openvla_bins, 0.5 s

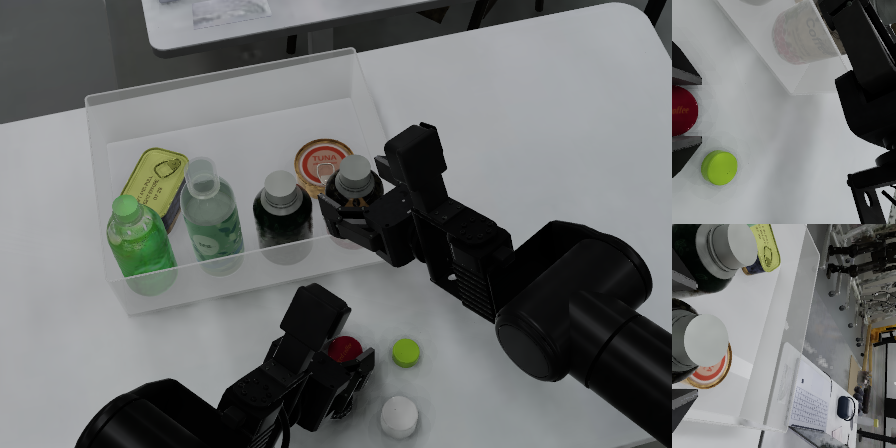R 19 -42 927, -57 -40 72, 78 -53 32, 74. L 11 137 907, 46 -18 87, 80 51 -31, 40. Camera 867, 0 -52 -85

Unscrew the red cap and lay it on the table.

128 128 127 128 128 128 177 128 128 128 128 128 128 126
